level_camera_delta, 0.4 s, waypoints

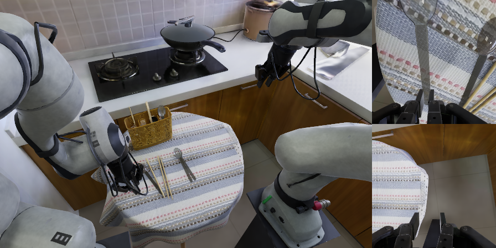R 301 486 669, -12 99 12, 95 8 31, 35. L -189 751 362, 26 94 -22, 67 0 75, 11. Camera 791, 0 73 68, 100 0 0

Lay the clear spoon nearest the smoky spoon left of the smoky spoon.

R500500500500500500499 L501518501499500500489
